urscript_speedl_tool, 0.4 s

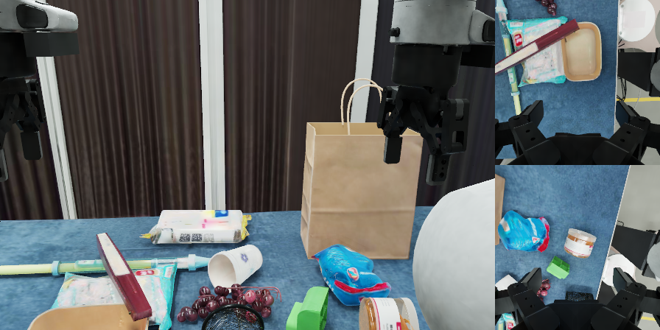R 213 179 524, -2 100 -3, 25 -3 -97, 85. L -287 167 502, 1 100 -3, 4 -3 -100, 85. Camera 462, 0 32 95, 100 0 0

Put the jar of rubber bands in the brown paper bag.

speedl(in_tool([-0.002, -0.005, 0.082, -0.07, -0.07, -0.66]), a=5) # right
rq_move(0) # right
speedl(in_tool([0.000, 0.000, 0.000, 0.00, 0.00, 0.00]), a=5) # left
rq_move(0) # left
